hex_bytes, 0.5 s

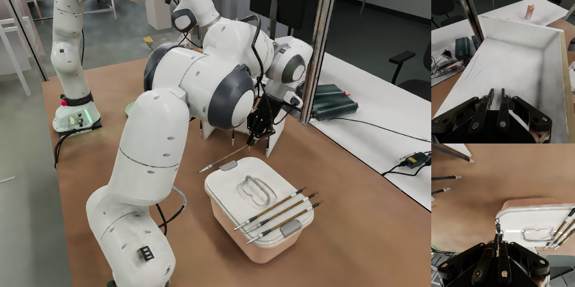R 118 639 824, -40 89 -24, 53 1 -85, 7. L 92 544 1210, 51 86 -7, -12 -1 -99, 23. Camera 878, 0 62 79, 100 1 0

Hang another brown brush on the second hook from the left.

74849C74A82BB0B728FFF800800800800800800BC7
